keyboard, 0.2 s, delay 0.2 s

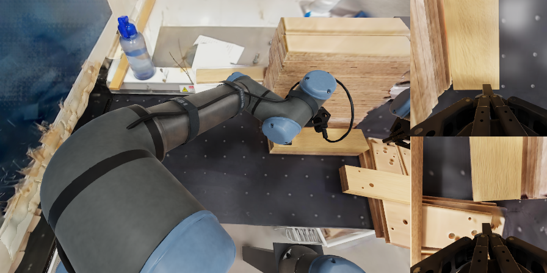R 677 627 325, -5 99 10, 6 -9 99, 0. L 276 630 347, 5 99 9, -6 9 -99, 0. Camera 742, -1 87 49, 100 1 0

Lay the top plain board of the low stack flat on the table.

R> a3 f1 w3 x1 L> a3 w2 q1
